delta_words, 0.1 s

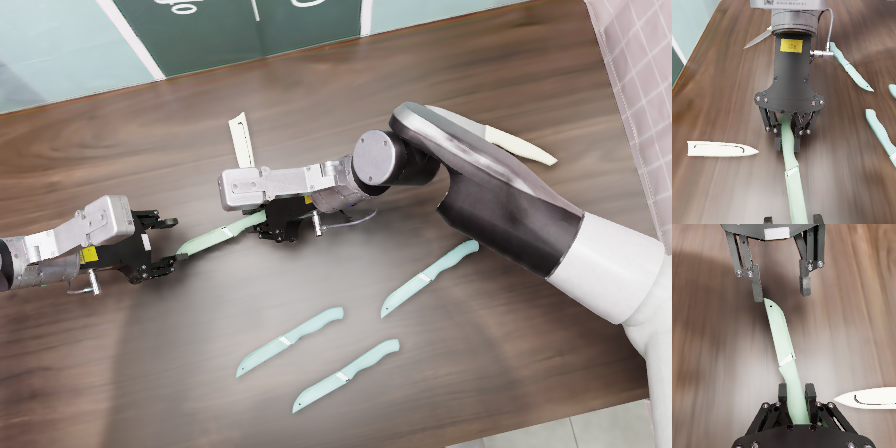R -108 902 151, -69 71 -13, -19 0 98, 18. L -214 875 117, 67 71 21, 31 0 -95, 40. Camera 951, 0 99 16, 100 0 0

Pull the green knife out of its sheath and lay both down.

R right 15 up 3 away 2 cw 2 tipleft 1 close 18 L right 24 away 7 cw 1 close 1
